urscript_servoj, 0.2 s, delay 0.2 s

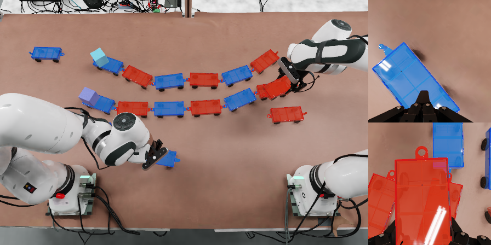R joints 20 1 -11 -145 17 141 -121, 425 -435 120, -9 18 -98, 90 43 -1, 72. L joints -36 3 -40 -163 -30 169 95, 107 164 58, -11 -13 -99, -63 77 -3, 0. Camera -93 17 1041, 34 1 -94, 0 -100 -1
servoj([0.3420, 0.0158, -0.1993, -2.5358, 0.3051, 2.4665, -2.1168]) # right
rq_move(49) # right
servoj([-0.6207, 0.0501, -0.6946, -2.8396, -0.5293, 2.9425, 1.6533]) # left
rq_move(255) # left

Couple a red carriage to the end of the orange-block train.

servoj([0.4097, -0.0909, -0.1216, -2.6432, 0.3193, 2.4989, -1.9675]) # right
rq_move(162) # right
servoj([-0.6230, 0.1059, -0.6701, -2.8305, -0.4640, 2.9637, 1.6070]) # left
rq_move(254) # left
